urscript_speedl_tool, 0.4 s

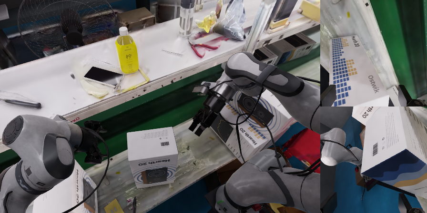R 131 686 405, -59 49 -64, -10 75 66, 88. L -206 683 355, 35 87 36, -13 -33 93, 88. Camera 1067, 0 79 62, 100 0 0

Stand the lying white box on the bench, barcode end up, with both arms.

speedl(in_tool([-0.001, -0.001, -0.001, 0.01, -0.02, 0.01]), a=5) # right
rq_move(0) # right
speedl(in_tool([0.000, -0.001, 0.000, 0.00, 0.00, 0.00]), a=5) # left
rq_move(1) # left
